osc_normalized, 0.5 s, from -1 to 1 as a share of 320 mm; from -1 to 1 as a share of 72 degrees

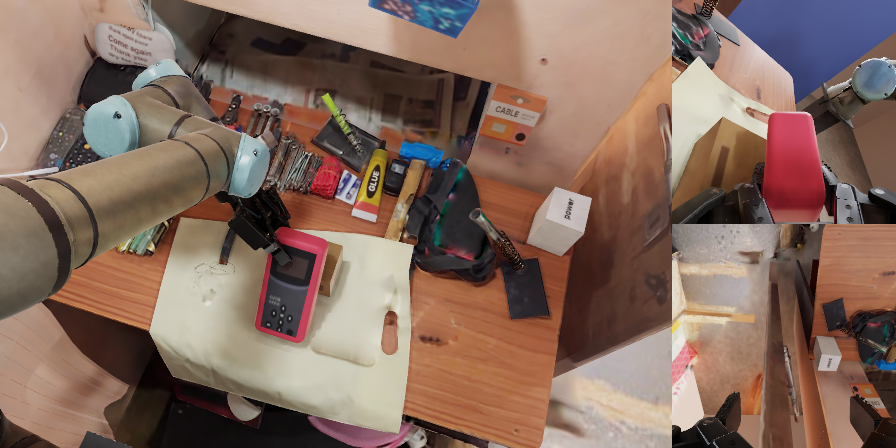R 371 -355 434, 49 2 -87, -3 100 1, 87. L 407 184 116, -45 -77 -46, -72 1 70, 46. Camera 131 18 909, 39 13 -91, 31 -95 0

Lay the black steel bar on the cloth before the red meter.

[0.000, 0.000, 0.000, 0.000, 0.000, 0.000, -0.99, 0.023, 0.025, 0.021, 0.000, 0.000, 0.000, -0.27]
